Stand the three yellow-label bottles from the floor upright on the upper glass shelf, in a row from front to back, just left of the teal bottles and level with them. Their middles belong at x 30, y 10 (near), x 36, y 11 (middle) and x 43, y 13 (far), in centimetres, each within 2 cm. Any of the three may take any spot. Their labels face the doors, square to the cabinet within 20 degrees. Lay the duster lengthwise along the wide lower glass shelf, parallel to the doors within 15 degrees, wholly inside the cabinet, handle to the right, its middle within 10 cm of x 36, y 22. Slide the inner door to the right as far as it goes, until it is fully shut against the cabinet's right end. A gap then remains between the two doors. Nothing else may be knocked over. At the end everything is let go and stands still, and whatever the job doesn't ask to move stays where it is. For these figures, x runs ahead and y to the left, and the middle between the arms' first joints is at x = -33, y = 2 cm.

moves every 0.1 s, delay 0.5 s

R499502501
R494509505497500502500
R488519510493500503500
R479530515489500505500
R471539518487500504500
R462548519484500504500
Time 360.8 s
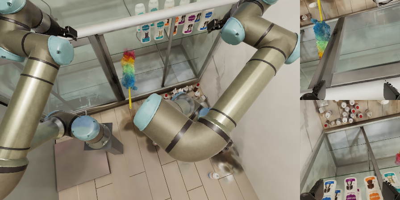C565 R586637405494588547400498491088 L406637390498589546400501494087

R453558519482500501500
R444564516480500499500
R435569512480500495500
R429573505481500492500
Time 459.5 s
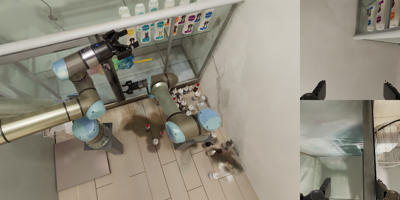C565 R436837432405529487513500401069 L489618376582500557444508582087

R509498506
R509498506
R509498506
R509497506
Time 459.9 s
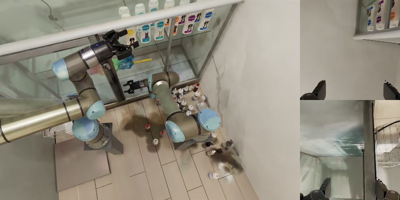C565 R439837433405529487513500401069 L489618376582500557444508582087

R509497506
R509497506
R509498501
R509498497
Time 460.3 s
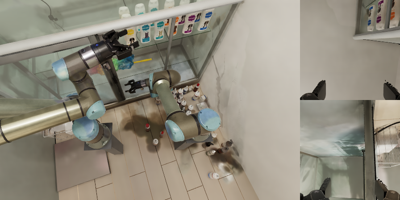C565 R443837435405529487513500401069 L489618376582500557444508582087

R512499496503500495500
R515499499506499490500
R516500500508499487500
R515501499508499487500
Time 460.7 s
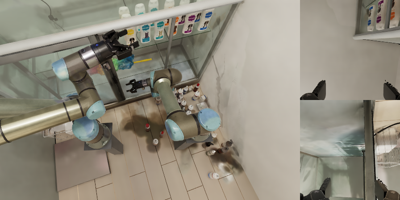C565 R445837435405529487513500401069 L489618376582500557444508582087

R514502497508500488500
R514503495509500488500
R512503492509500488471
R510503491509500488471
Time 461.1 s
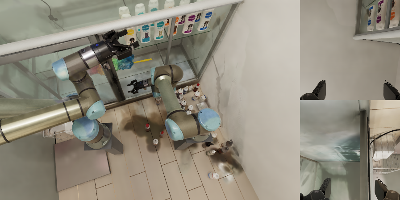C565 R450837433408537488514503401069 L489618376582500557444508582087

R508503491509500489472
R507505491510501489488
R505505490510501489500
R504505489510501489500
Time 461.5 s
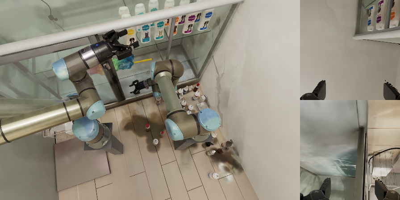C565 R455839431415551492516511402069 L489618376582500557444508582087

R501505489510501490500
R500506489510501490500
R497506489510502490500
R497506488510502490500
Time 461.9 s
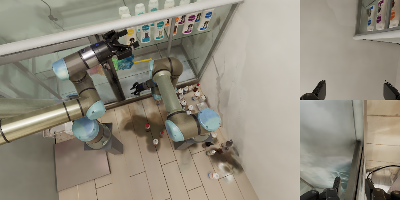C565 R458841427423564499517520404040 L489618376582500557444508582087

R494505490510502491500
R494507489510502491500
R493508489510503492500
R492508489510503492500
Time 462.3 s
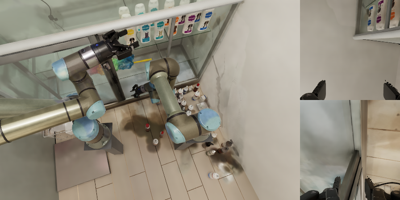C565 R459844422433574510520530407040 L489618376582500557444508582087

R491507491510503492500
R489507492511503492500
R489506493511503493500
R488506494511503493500
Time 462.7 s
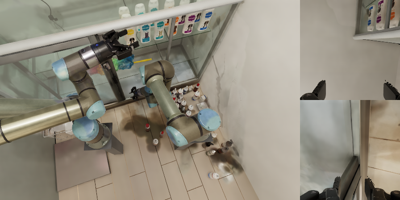C565 R457846419441578520521539410040 L489618376582500557444508582087

R488505495511503493500
R487505495511504493500
R487504496511504494500
R487503497510504495500
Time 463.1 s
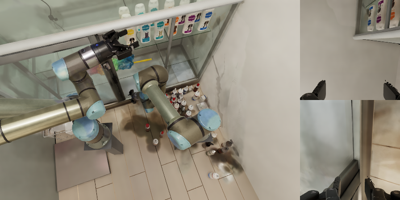C565 R453848416450580533522549416040 L489618376582500557444508582087

R491502499507503497500
R492501499506503497500
R492501500506503497500
R490501499507502496500
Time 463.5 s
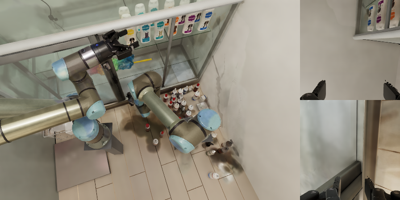C565 R448850414459578548523560423040 L489618376582500557444508582087

R492501500507502497500
R492500500506502497500
R493500501506503498500
R493500501505503498500
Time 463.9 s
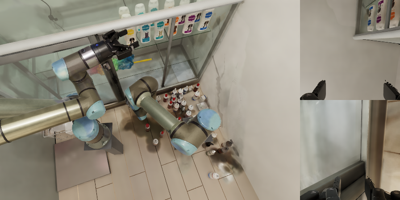C565 R445851413463575555522565427040 L489618376582500557444508582087

R497501500503502499500
R496497504505502498500
R496495508508504497500
R495491511508503497500
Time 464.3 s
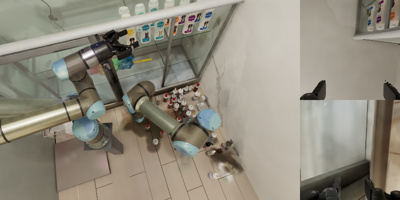C565 R441851413468571562523570432040 L489618376582500557444508582087

R497492511504502498500
R499494507
R498495506
R499497503
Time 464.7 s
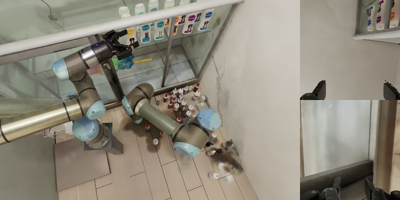C565 R440850414471568568522574436040 L489618376582500557444508582087

R499497503
R499497503
R500498502
R500498502
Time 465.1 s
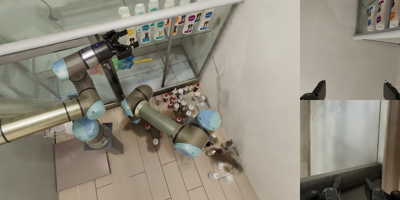C565 R438848417474565572523576439040 L489618376582500557444508582087

hold
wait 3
R501503496499500501500
R502506492
R503509489495498504500
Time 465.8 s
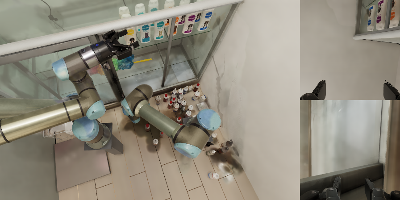C565 R438848417474564572523576440040 L489618376582500557444508582087

R504511487492496506500
R508509489489495508500
R509503495490496508500
R513500498490496508500
R513499499490496508500
R513496500489496508500
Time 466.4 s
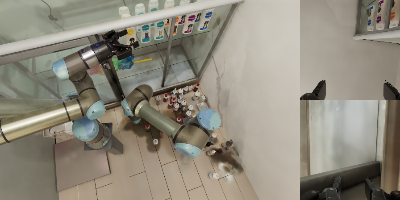C565 R439850415471566569521575437040 L489618376582500557444508582087

R511495502489497508500
R510493504490497509529
R508493506490497509529
R506492507490496509528
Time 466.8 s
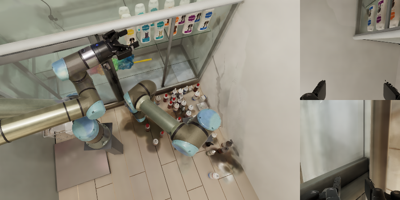C565 R443851413461571558518568429040 L489618376582500557444508582087

R503491508489496509515
R501491509490497509500
R500491510490497509500
R498491510490497509500
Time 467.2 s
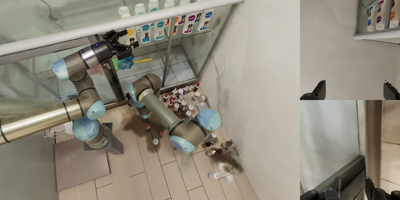C565 R447849414451574547514559421047 L489618376582500557444508582087

R497491510490497510500
R495492510490497510500
R494493510490497510500
R493493510489497509500
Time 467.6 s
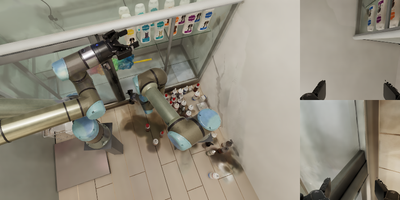C565 R448846417441573535512550414069 L489618376582500557444508582087

R492493510490497510500
R492493510490497510500
R492494509490497510500
R492497506490498510500
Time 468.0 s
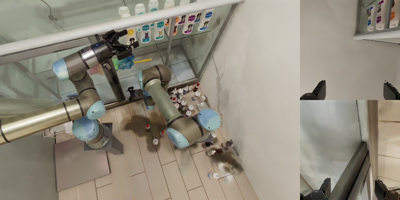C565 R447843420432569523510540409069 L489618376582500557444508582087

R491498506490498510500
R490498506490498511500
R489498506490497510500
R489498505490497511500
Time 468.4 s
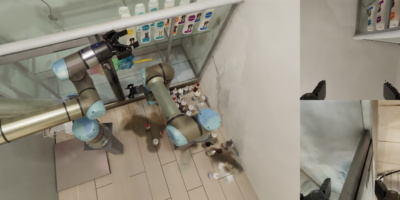C565 R443840425422562510509528404069 L489618376582500557444508582087

R489499503491497510500
R493500501493498507500
R493501500494499506500
R493501500494499506500
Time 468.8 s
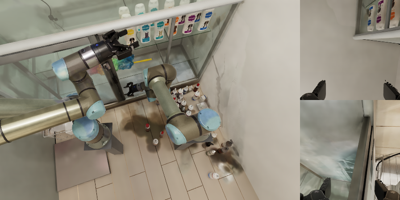C565 R440838428415553502509519402069 L489618376582500557444508582087

R492501500494498507500
R493501499494498506500
R493501499495498506500
R493501499495499506500
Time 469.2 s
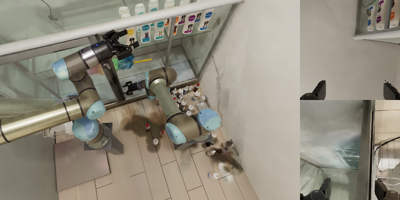C565 R437837429410543495511510401069 L489618376582500557444508582087

R494501498496499506500
R495502498497499503500
R496502499
R498502500
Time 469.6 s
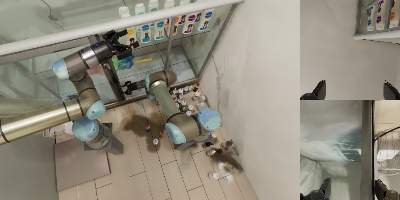C565 R434836430407535490512504401069 L489618376582500557444508582087

R498499502
R500499503
R500499504
R500498505
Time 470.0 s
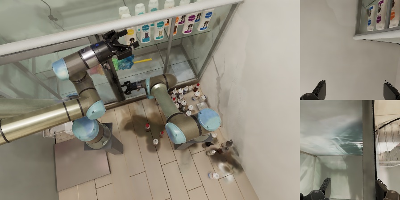C565 R432836430405529488513500401069 L489618376582500557444508582087

R501498505
R501498506
R502498506
R503498507
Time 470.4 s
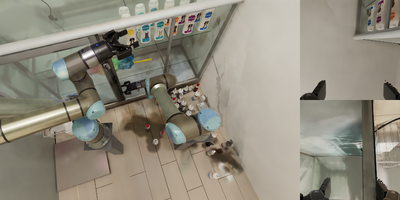C565 R431837430405530487514500401070 L489618376582500557444508582087

R503498507
R503498507
R503498507
R504498507
